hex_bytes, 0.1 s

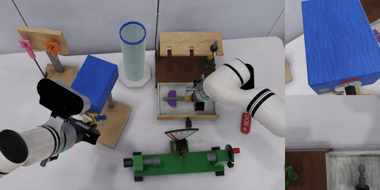R 159 865 362, -4 96 27, 1 27 -96, 10. L -124 707 220, 23 88 41, 87 0 -50, 6. Camera 914, 0 92 39, 100 0 0

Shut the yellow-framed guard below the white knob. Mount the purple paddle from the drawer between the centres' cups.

800800800800800800FFF820804813844824778F45
